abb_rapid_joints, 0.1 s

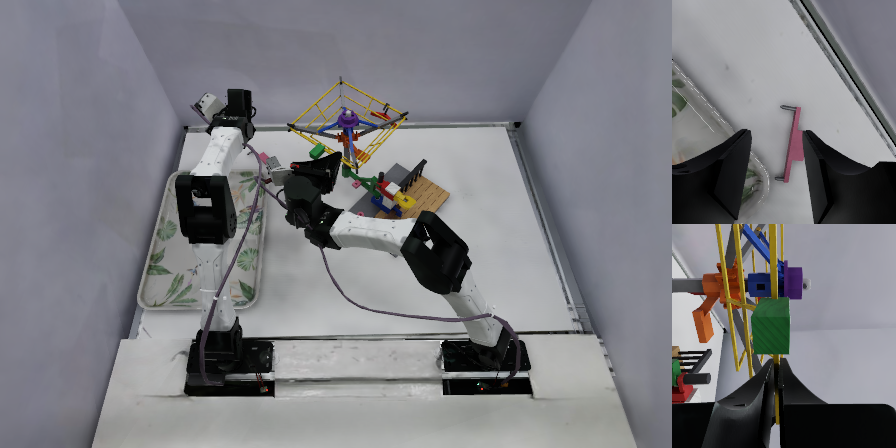R joints 59 130 98 34 73 -92, 418 53 258, 97 -24 0, 0 1 100, 4. L joints -2 132 117 -31 -30 -49, 597 344 129, 61 48 -64, 76 -59 28, 43. Camera -173 54 959, 50 0 -87, -1 -100 0
T_ROB_R: MoveAbsJ [58.8,129.6,98.1,33.9,72.7,-92.1], vmax, fine, tool0;
T_ROB_R: g_MoveTo 4.1;
T_ROB_L: MoveAbsJ [-2.5,131.8,117.2,-31.4,-30.5,-49.3], vmax, fine, tool0;
T_ROB_L: g_MoveTo 43.0;

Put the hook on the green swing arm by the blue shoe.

T_ROB_R: MoveAbsJ [58.8,129.6,98.2,33.6,72.7,-92.1], vmax, fine, tool0;
T_ROB_R: g_MoveTo 0.0;
T_ROB_L: MoveAbsJ [-2.6,131.7,117.2,-31.6,-30.6,-49.6], vmax, fine, tool0;
T_ROB_L: g_MoveTo 44.4;
